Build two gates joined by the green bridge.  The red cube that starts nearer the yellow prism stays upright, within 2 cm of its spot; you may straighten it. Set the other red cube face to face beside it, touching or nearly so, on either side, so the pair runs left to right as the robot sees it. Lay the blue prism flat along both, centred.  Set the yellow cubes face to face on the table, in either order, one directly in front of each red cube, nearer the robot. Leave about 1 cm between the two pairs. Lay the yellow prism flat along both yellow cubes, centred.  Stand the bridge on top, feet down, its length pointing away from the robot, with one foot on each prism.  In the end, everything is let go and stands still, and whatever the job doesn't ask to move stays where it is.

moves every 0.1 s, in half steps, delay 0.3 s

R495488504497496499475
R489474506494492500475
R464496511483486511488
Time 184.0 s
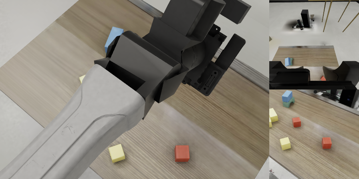C565 R524635327545568559579502438074

R443530518471482521509
R421572522458478530500
R415586522450478531500
R413586523449478529500
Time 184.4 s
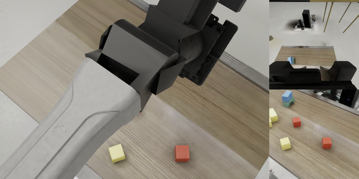C565 R519630328539572558582501443049

R416582522449478525500
R421584518447474525500
R423586515446470526500
R443570512451472522500
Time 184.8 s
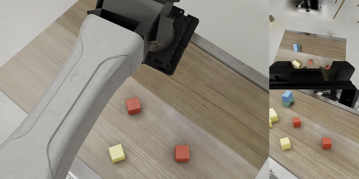C565 R504643331518590539590502456048

R458556507454474519500
R478554497464484511500
R490566489468492505500
R492554484476498504500
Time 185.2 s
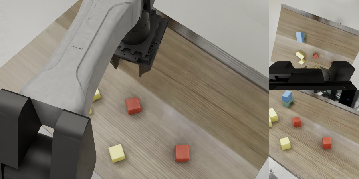C565 R494653333503599512595501468048

R494542483480498503500
R493532481484498502500
R494530483484498504500
R491532482484498504500
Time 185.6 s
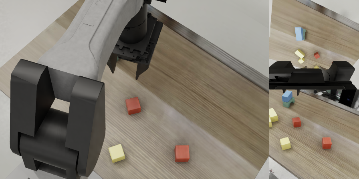C565 R493658333500600506595501470048

R492530484484498504500
R492526484486498503500
R494516489492498501500
R497506492
hold
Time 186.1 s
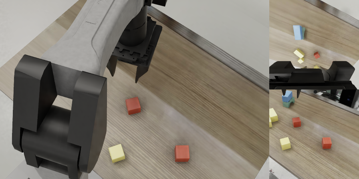C565 R493661332499600501596501471048

hold
hold
R503488497507512502500
R509476495515524505500
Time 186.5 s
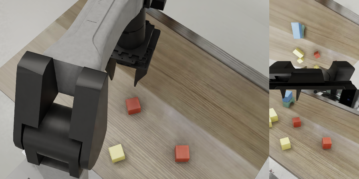C565 R493662332499600499596500471048

R512484491517548505500
R517492494521568505500
R517506494521586505500
R514518493519596506500
R518524491518602502500
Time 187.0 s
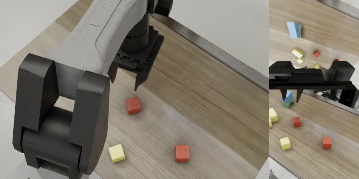C565 R494663329499600501590502457048

R521524493516604498500
R520514497516596496500
R518508502516588496500
R506514511510564498500
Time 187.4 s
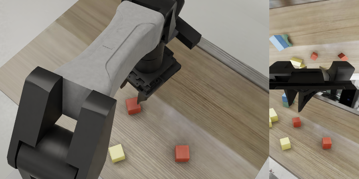C565 R496671326500600507561505421048

R496526512503544501500
R496516512501528502500
R502508510502518499500
R503502509502510499500
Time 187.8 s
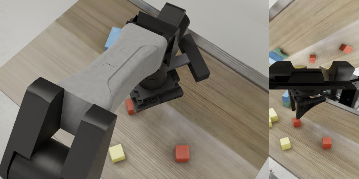C565 R496676325503600508532507405048

R505500509504506499500
R505500509504506499500
R505500507
R502500506
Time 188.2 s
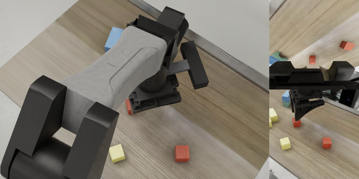C565 R496677326503600507526506404048

hold
hold
hold
hold
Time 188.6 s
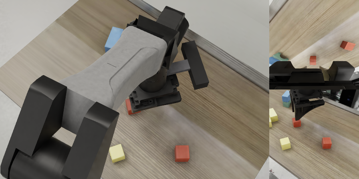C565 R496677327504600508524507403048

R499508503498498501500
R499518504496498501500
R498534505493498505500
R495544504489498506500
R494540500489498506500
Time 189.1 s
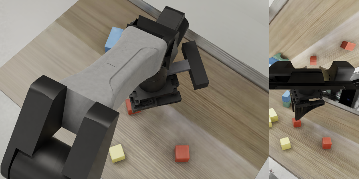C565 R497678327504600508524507403048

R494534500491498505500
R496522501495498504500
R496516501
R496510501
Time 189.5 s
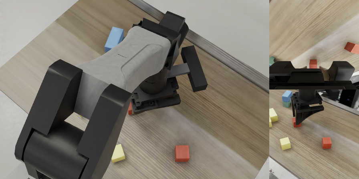C565 R496684327501600503524502403048

R496506501
R496504499
R496504499
R496504499
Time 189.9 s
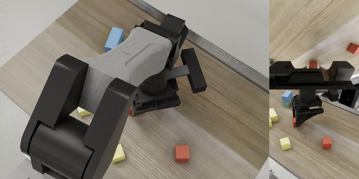C565 R497686327500600502524502403048

R496502501
hold
hold
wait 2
R500498500500500500460
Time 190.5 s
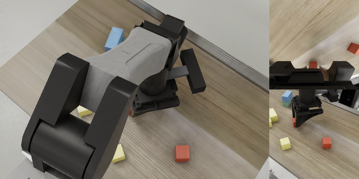C565 R496686327500600501524501403048

R501500502500500500460
R501498502500500500467
R500498500500500500475
R509466514509494495475
R517434528517488489475
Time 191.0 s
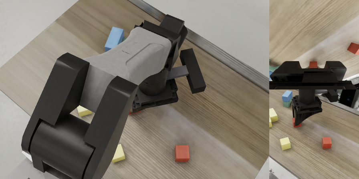C565 R496686327500600501524501403026

R517434530519470487490
R516440526519454487490
R509470512508444493490
R507496502499438496490
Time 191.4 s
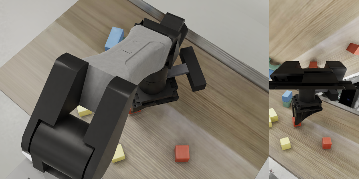C565 R497683329501600503529503404026

R507500502497438497490
R507502502497440497490
R508496504501448496490
R508490505503454497490
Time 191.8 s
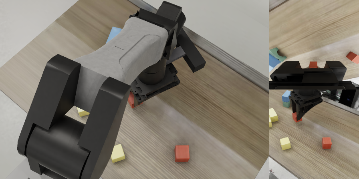C565 R497682329501600504555503416026

R510494511503464497490
R512498517505470496490
R503512501497484499490
R495522487494494502490
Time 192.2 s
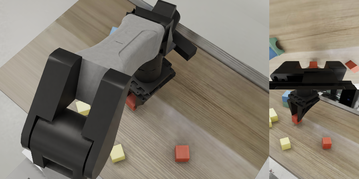C565 R497683329501600503573502431026

R495516487
R495512487
R499506492
R501504496
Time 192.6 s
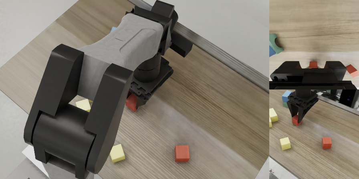C565 R497686328500600501577501436026

R501504496
R501504496
R501504496
hold
hold
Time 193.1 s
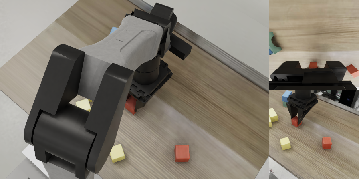C565 R496686327500600501577501436026

hold
R502500499500500500525
R502500499500500500525
R500476500504500499523
R500454500509500497500
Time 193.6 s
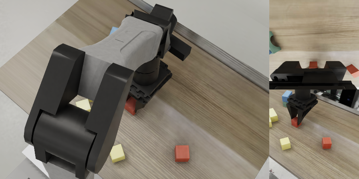C565 R496686327500600501577501436026

R500444500512500493500
R501436504516500492500
R527424499516494490500
R552416490515486488500
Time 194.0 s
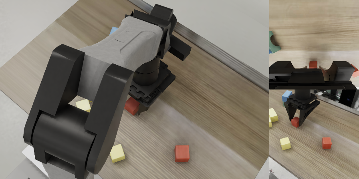C565 R496684327500600502577501436048

R567434457509468488500
R578450427505454490500
R581464413502442487500
R583476406499436485500
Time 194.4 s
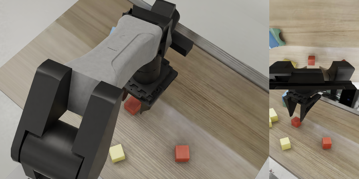C565 R500677324502600506581502441048

R580482414502432487500
R578482421504430488500
R573486431506432487500
R571488436504436488500
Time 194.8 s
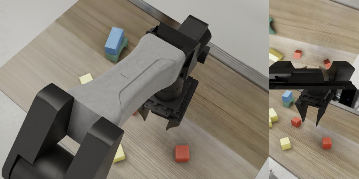C565 R513675309504600506593498464048

R541504462500452494500
R515518484494468500500
R502514499496482501500
R502508499496492501500
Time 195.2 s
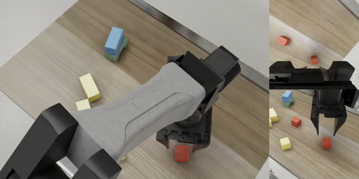C565 R524675297507600507599494491048

hold
hold
hold
hold
